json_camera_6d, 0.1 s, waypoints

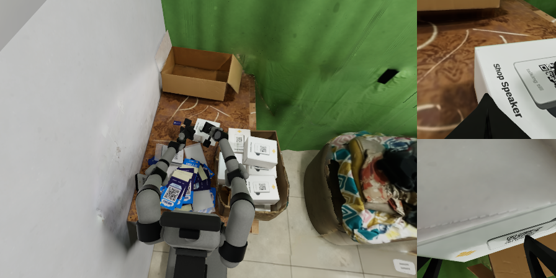R 25 -61 1440, -3 -12 99, -90 -43 -8, 81. L -97 -77 1461, 50 -47 73, 86 41 -32, 0. Camera 1298, 2 -51 -86
{"right": {"position": [0.025, -0.061, 1.440], "rotation": [-0.440, 0.892, 0.098, -0.897, -0.433, -0.084], "gripper": 0.081}, "left": {"position": [-0.097, -0.077, 1.461], "rotation": [0.145, -0.785, -0.603, 0.856, 0.405, -0.322], "gripper": 0.000}}

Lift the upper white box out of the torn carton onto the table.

{"right": {"position": [0.028, -0.064, 1.440], "rotation": [-0.437, 0.893, 0.108, -0.899, -0.429, -0.092], "gripper": 0.081}, "left": {"position": [-0.097, -0.077, 1.462], "rotation": [0.158, -0.784, -0.600, 0.850, 0.417, -0.322], "gripper": 0.000}}
